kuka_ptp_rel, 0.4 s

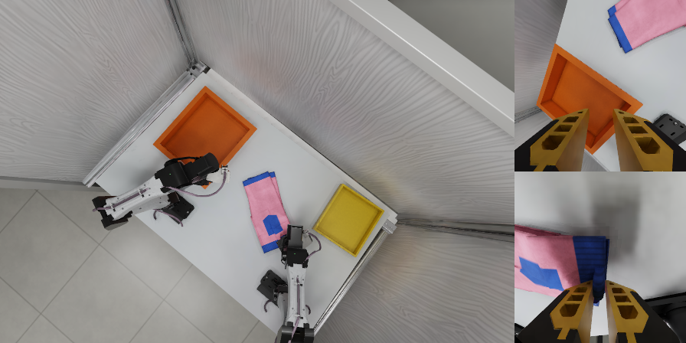R joints 33 77 44 -56 -2 55, 163 -192 56, -2 4 -100, -38 -93 -3, 12. L joints -25 64 67 -72 -4 37, 218 226 209, 36 -7 -93, -82 -51 -27, 29. Camera 235 24 1254, 8 6 -100, 63 -78 0

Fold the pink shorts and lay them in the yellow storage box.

R: PTP_REL {A1 -6.13, A2 0.46, A3 12.91, A4 -9.28, A5 -0.99, A6 -21.75}
R: GRIP(0.0)
L: GRIP(29.7)
